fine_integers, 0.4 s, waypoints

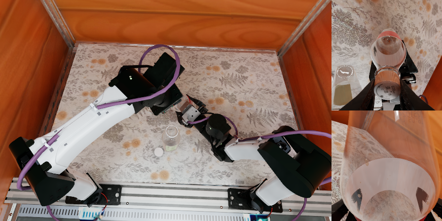R 340 -19 127, 78 62 -12, 58 -63 51, 68. L 291 26 234, 36 -35 -86, 43 -76 49, 28. Camera -4 50 779, 43 0 -90, 3 -100 2
34011,-1882,12731,-18760,-13059,-20306,6820,29149,2627,23425,25586,7241,3543,2775

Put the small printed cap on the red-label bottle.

33907,-1763,12557,-18749,-13080,-20221,5742,29181,2614,23093,27070,1930,4862,1736
